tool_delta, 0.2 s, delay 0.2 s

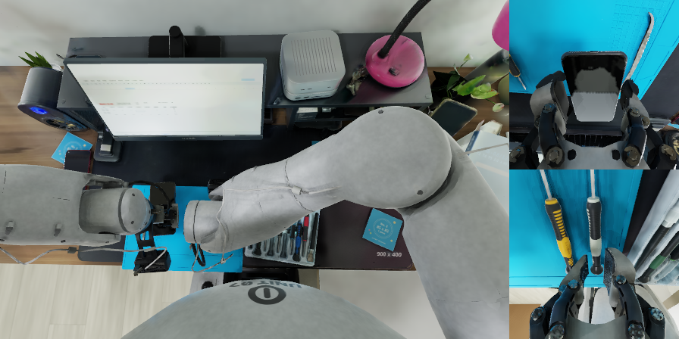R -79 738 4, 0 100 -5, 100 0 -2, 19. L -249 695 41, 0 100 1, -100 0 -8, 65. Camera 757, -2 97 23, 100 2 0

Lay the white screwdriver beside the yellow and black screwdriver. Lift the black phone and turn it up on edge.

R499500483500500500499 L500500500500500500459
